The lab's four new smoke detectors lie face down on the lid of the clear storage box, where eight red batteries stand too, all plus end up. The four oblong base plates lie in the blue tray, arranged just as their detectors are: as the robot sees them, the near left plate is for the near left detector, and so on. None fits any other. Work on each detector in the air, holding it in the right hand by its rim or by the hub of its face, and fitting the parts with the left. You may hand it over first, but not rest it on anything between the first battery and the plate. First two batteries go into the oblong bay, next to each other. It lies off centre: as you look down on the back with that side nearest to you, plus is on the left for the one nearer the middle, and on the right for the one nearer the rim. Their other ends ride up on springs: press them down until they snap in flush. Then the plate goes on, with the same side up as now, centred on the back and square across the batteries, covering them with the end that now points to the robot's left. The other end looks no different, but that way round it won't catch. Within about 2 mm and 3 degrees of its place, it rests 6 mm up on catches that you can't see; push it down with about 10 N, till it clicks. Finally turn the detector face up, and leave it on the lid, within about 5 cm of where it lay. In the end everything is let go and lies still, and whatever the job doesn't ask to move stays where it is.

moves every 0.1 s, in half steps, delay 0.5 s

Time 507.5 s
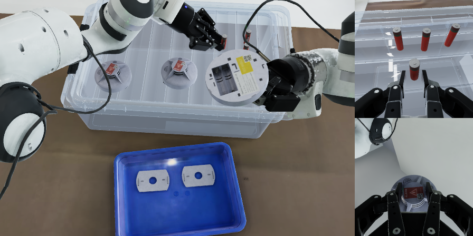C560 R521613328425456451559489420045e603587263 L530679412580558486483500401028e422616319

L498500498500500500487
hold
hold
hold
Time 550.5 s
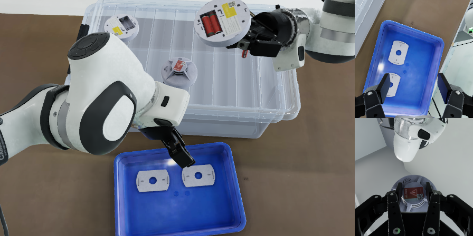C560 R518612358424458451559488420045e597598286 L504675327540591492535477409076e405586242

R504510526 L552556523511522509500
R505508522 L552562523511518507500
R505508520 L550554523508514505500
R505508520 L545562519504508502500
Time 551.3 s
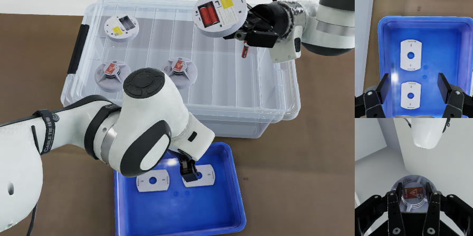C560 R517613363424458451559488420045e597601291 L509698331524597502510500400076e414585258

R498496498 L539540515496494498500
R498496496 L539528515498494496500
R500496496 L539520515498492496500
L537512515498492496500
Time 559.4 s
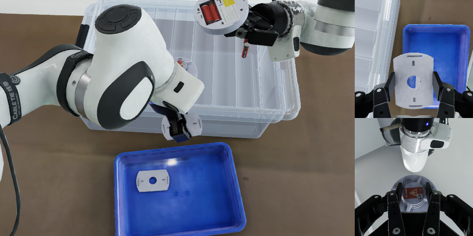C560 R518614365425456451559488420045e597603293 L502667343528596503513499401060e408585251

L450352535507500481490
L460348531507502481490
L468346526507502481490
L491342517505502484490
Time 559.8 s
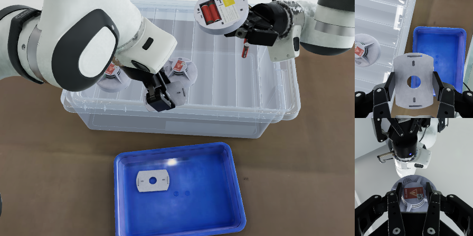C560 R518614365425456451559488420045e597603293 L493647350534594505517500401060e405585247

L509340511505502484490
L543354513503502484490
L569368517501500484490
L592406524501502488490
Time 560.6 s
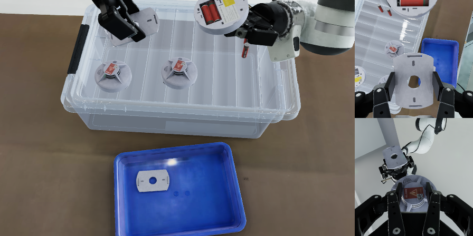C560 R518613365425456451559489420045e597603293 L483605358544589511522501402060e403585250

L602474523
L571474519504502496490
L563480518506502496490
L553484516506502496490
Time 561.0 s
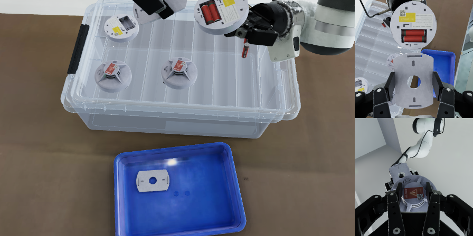C560 R518613365425456451559489420045e597603293 L497597361547588510522500403060e408585260

L553488512506502496490
L551488511506502496490
L543486509508502495490
L537486508508500495490
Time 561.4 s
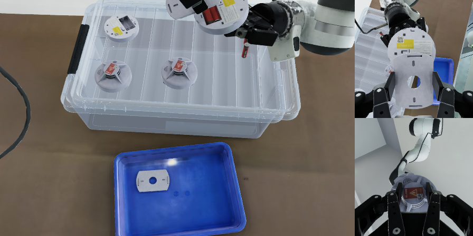C560 R518613365425456451559489420045e597603293 L510598364547588508522498402060e413586270

L530488506508500495490
L528490504508500495490
L526490504508502495490
L524490502506502496490
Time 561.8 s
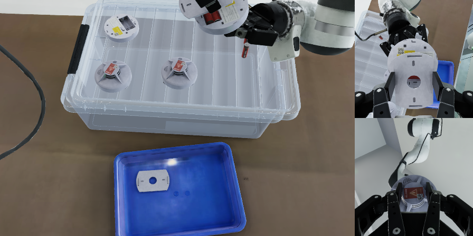C560 R518614365425456451559489420045e597603293 L515599365546588508521498402060e415587274

L522492502506500496490
L520494503506500496490
L518490501508500495490
L516488501508500495490
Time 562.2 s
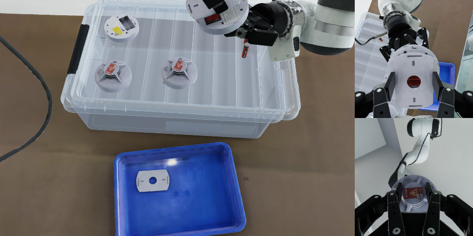C560 R518614365425456451559489420045e597603293 L517600366547588508521498402060e416587275

L514486499508500495490
L512486497508500497490
L512488497508500497490
L512488497506500498490
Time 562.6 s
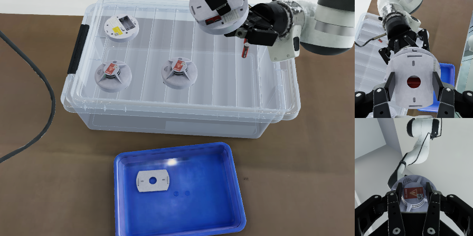C560 R518614365425456451559489420045e597603293 L519602366547588508521497402060e416588276

L508490495506500498490
L502492498
L498494498
L494498496
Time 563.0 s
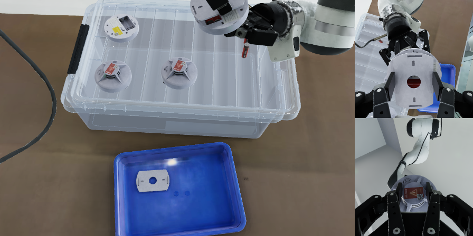C560 R518614365425456451559489420045e597603293 L519602367547588508521498402060e416588276

L494498496
L494498496
L494500496
L494502498
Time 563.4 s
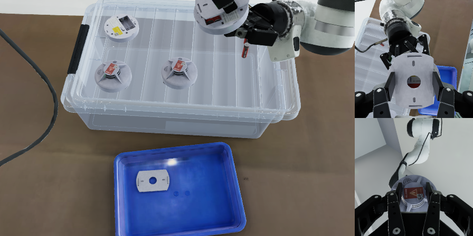C560 R518614365425456451559489420045e597603293 L521600367548587510521500402060e417588276

L496502500
L496502502
hold
hold
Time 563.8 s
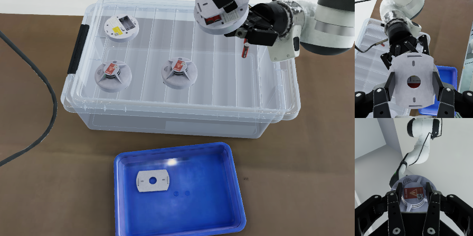C560 R518614365425456451559489420045e597603293 L521600366548587511521501402060e417588275

hold
hold
hold
L500500500
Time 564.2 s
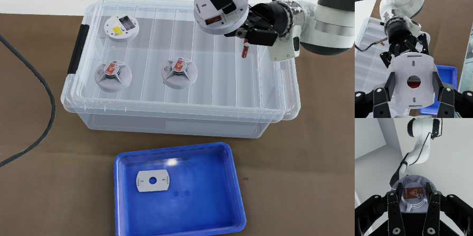C560 R518614365425456451559489420045e597603293 L520600366548587511521501402060e416587275

L500502500500502500490
L498508498
L498512498500504500490
L498516500
L500518500
L502514500
L502512498
L502506496
L500506496
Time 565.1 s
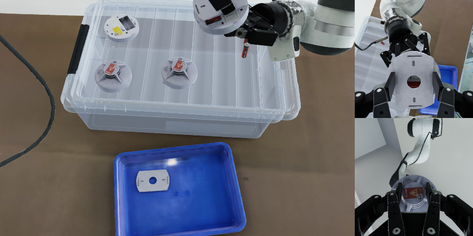C560 R518614365425456451559489420045e597603293 L520602367547587511522500402060e416587274

L502504496500506500490
L502504498500506500490
L502504498500506500490
L502504498500506500490
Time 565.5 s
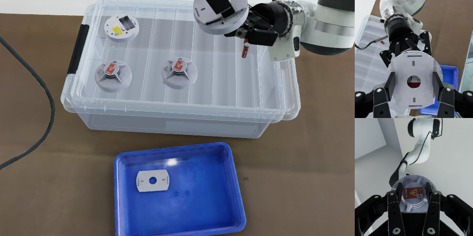C560 R518614366425456451559488420045e597603293 L520603367547587511522501403060e416587274

L502504498
L502504498
L502504498
L502504498
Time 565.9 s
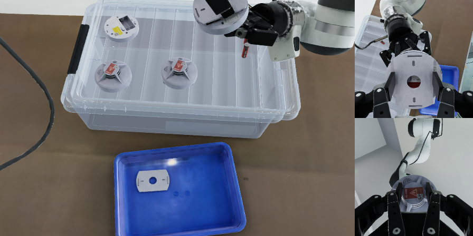C560 R518614366425456451559488420045e597603293 L520603367547587512522501402060e416587274

L502504498
hold
hold
hold
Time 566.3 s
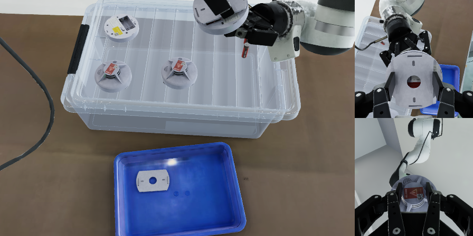C560 R518614366425456451559488420045e597603293 L520603367547587511520502402060e416587274

hold
L502506498
L504512500
L506516500
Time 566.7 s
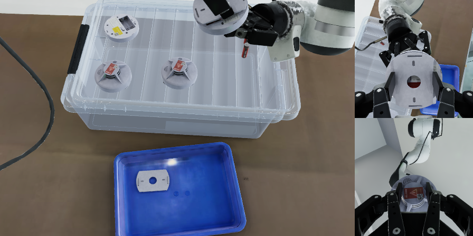C560 R518614366425456451559488420045e597603293 L520603367547587511520501402060e416587274

L506520500
R500496500 L508522501
R500494500 L510524499
R500492498 L508522499
R500492498 L508520497
R500492498 L506514498
R500492498 L506514498
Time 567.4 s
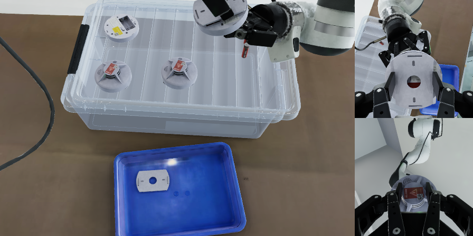C560 R518615366425457451559488420045e597603293 L520604367547587511520501402060e416587274

R500492498 L506514498
R500492498 L506514498
R500494498 L506516498
R500494498 L506516498
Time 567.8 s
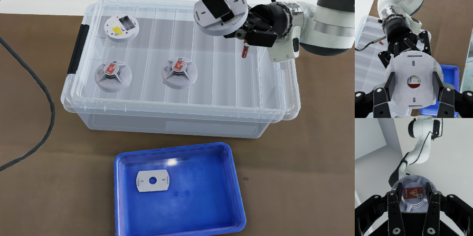C560 R518614366425457450559489420045e596603293 L521605367548587510520501402060e416587274

R500494498 L506516498
R500494498 L506516498
R500496500 L506518498
R500496500 L506518498
R500496500 L506518498
R500496500 L506518498
R500496500 L506518498
R500496500 L506518498
R500496500 L506518498
R500496500 L502506498
R500496500 L500494496
L500496496500500500514
L500498498500500500512
L500500498498500500512
R502506502 L500502500498500502508
R502510504
R502510504
R502510504
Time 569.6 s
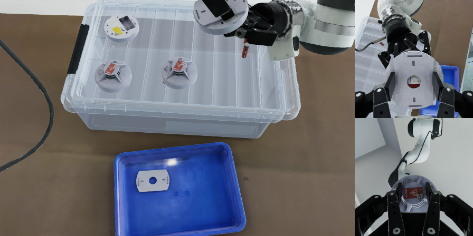C560 R518613365425456450559489420045e596603293 L521604367548587511520501402062e415587273

R502510504
R502510504
R502510504
R502508504 L502500504
R502508504 L500492504
R500506502 L498484504
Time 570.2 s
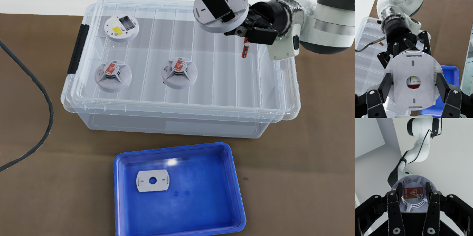C560 R518612365426456450560489421045e596603293 L520604366548587510520501402072e415587273

R500506502 L488470503504500500500
R498506500 L480456501506502502500
R498506500 L460456499512506505500
R498506500 L444460498517510509500
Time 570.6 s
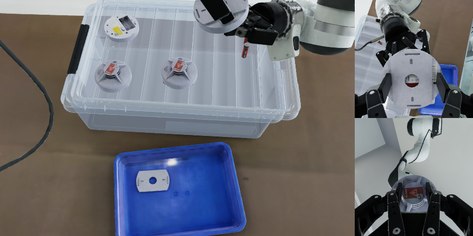C560 R518613365425456450560488421045e597603293 L520605366548587509519500402072e415587273

R496508504506504500490 L429470495521514513500
R496510506510508501490 L419478490523516514500
R495516512520516501490 L413482488525516514500
R493520519528522502490 L411490488525516516500
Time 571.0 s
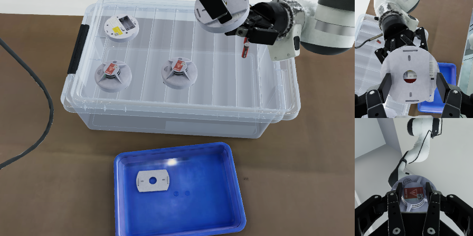C560 R518613365425456451560488420045e597603293 L518603365546588508518500402072e415587274

R490522523536526500490 L414504502525516518500
R488522523542528499490 L419514514523516518500
R485522521546528497490 L426520527523516518500
R485520519548528497490 L430524537521518519500
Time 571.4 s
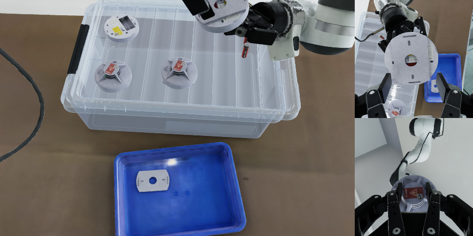C560 R518613367424456452557491419045e597603293 L511601365542590510510506401072e414587272

R483520519548528495490 L433524543521518519500
R483520519550526495490 L435524547521518517500
R483520519550524495490 L439522548521518517500
R485522519550524495490 L441522552523520516500
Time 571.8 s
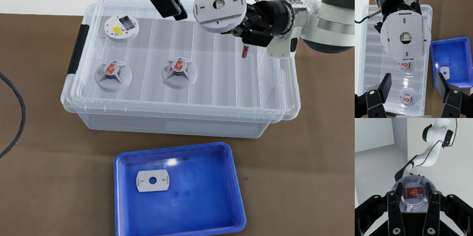C560 R517616372418462457545506411045e597603293 L501602366535593514500516401072e412586268

R485522521552522492490 L446520554523520516500
R485524521552522492490 L446520554521520517500
R485522521551520490490 L448520556521520519500
R485520521551520490490 L448522558521520519500
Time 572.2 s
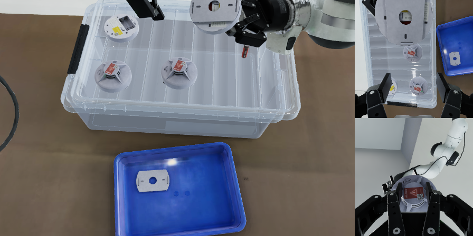C560 R516620377411472463528530409045e597601291 L490608373526595518486522403072e411585268

R485520521551518488490 L450522560519520519500
R487520521553516488490 L450522560519520519500
R487520521553516488490 L448520560519520519500
R487520521553514486490 L448520562517520519500
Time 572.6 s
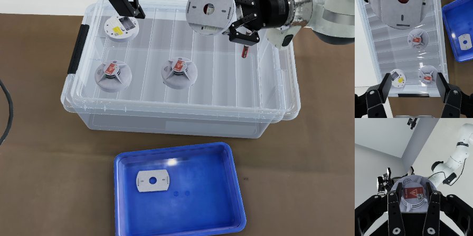C560 R514623382406482470517551416045e597600290 L482613380519596521474526407072e411585269

R487522521553514486490 L448520560517520519500
R487522521553512484490 L448520560517522519500
R487520521553510484490 L448520560517522519500
R488520523553510484490 L448518560515522519500
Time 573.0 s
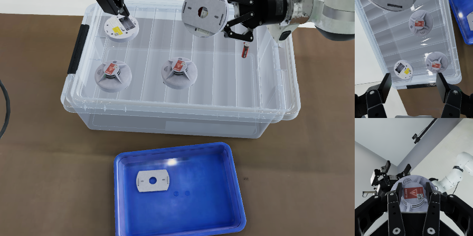C560 R513626387403492477511571430045e596599288 L475618388511596525462527412072e411586271

R488520523553508482490 L450520558515522521500
R488520523553506482490 L452524555515522521500
R490518523553506480490 L456530553515522521500
R490518523555504480490 L457536549513522521500
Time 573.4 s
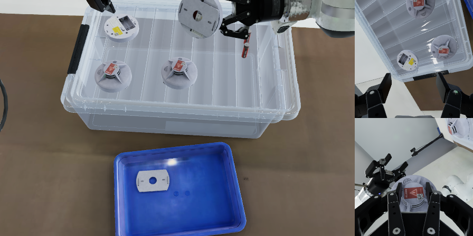C560 R512629391401501484510585447045e596598287 L468623394504596528451527417072e411586273

R490518523555504478490 L459540547513522521500
R490518523553502478490 L459540545511522521500
R490518523553502476490 L459540545511522521500
R490518525553500476490 L459540545511522521500
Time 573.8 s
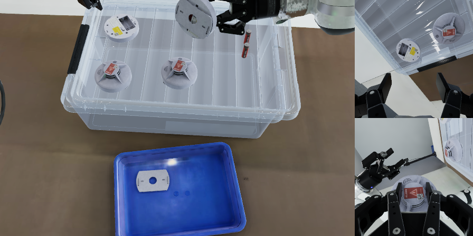C560 R510632396401512492514595474045e595598285 L460629403496595532439523424072e411587276

R490518525553498476490 L459540545511522521500
R490516525550498474490 L461542545511522521500
R490518525550496474490 L461542545509522521500
R488518527550496472490 L461542545509522521500
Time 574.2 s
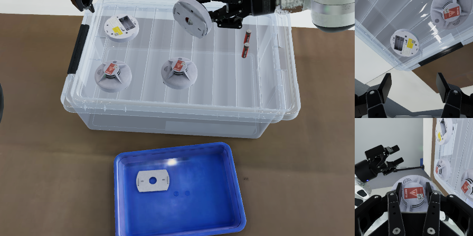C560 R509635400402521499521598496045e594597285 L455636408489593534430517430072e411587278

R488518527550494472490 L463542543507522522500
R488518529548494471490 L467544540507520520500
R488518529548492471490 L474550534507516514500
R488520529548492471490 L480554529509512507500
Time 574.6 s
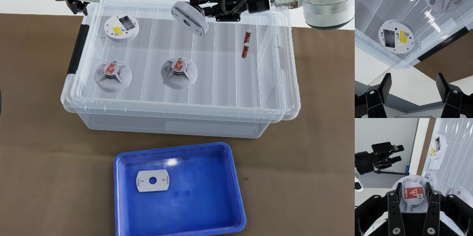C560 R508638405405531507532593521045e592597284 L449645414481591537422509438072e412588281

R488526527548490469490 L486558525508510503500
R486532525546490467490 L487558521508506501500
R486534523546488467490 L491542517508504499500
R483538521546488467490 L495528514510502497500
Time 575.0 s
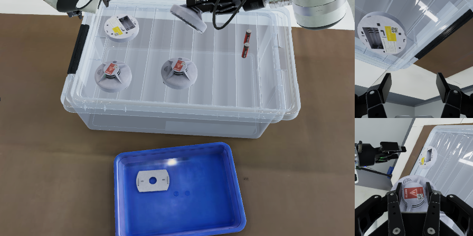C560 R507641409410540515542580543045e591597283 L443654419474589538417500445072e412589284

R485542521544486465490 L497508512510502497500
R485544521542486463490 L499494510510500497500
R487544519542484463490 L499486508510500497500
R487544519542484463490 L499484508512500497500
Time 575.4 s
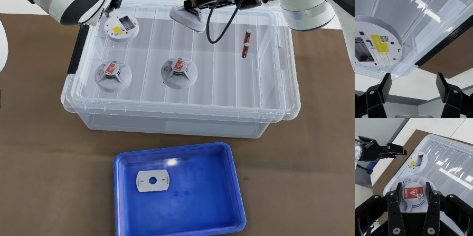C560 R506643412415548522551561561045e589597283 L441665422473588539415496448072e412591287

R487544519540484463490 L499484508512500497500
R487548519538484463490 L499484508510500495500
R487558517528486468490 L498488502508498497500
R489568515522490474490 L496488496
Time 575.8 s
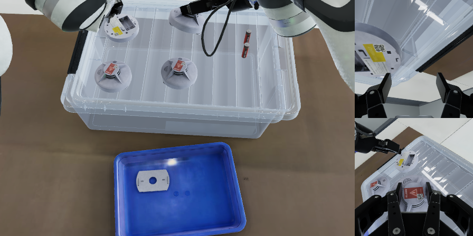C560 R504648415422556529555537575045e586598283 L441669422473588539414496449072e412591289

R493554511513492483490 L497490492
R495554508509496487490 L497492490
R494550506505496492490 L497494492
R492546505504498494490 L500498496
